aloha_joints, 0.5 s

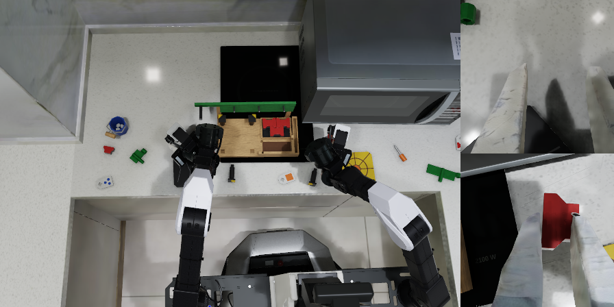R joints 38 133 -87 9 -38 43, 457 -98 95, 74 -20 -64, -29 -96 -3, 21. L joints -9 133 -75 -1 38 -45, 480 378 65, 53 58 -61, 74 -67 0, 35. Camera 59 219 1336, 28 -1 -96, -3 -100 0
[-0.156, 2.329, -1.304, -0.016, 0.670, -0.791, 0.34, 0.658, 2.316, -1.513, 0.163, -0.659, 0.757, 0.21]

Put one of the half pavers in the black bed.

[0.109, 2.458, -1.534, 0.121, 0.748, -0.857, 0.34, 0.722, 2.722, -2.348, 0.488, -0.550, 0.554, 0.00]
